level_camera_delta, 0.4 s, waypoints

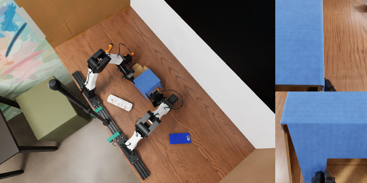R 123 1275 377, -53 53 66, 76 -5 65, 0. L -13 1275 486, 61 34 -72, -76 1 -65, 2. Camera 1349, 1 95 31, 100 -1 0

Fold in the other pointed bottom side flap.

R473507523497500506500 L498503496500501502498
